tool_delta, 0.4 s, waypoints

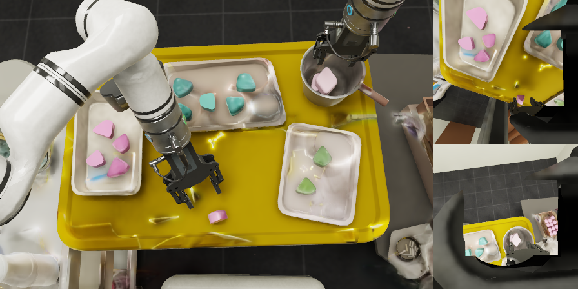R 166 595 314, -1 99 10, 100 2 -9, 44. L -64 646 98, 22 88 -42, 88 1 47, 46. Camera 700, -6 96 27, 100 6 0

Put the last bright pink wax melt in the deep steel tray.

R500500500500500500499 L487507507502497504501
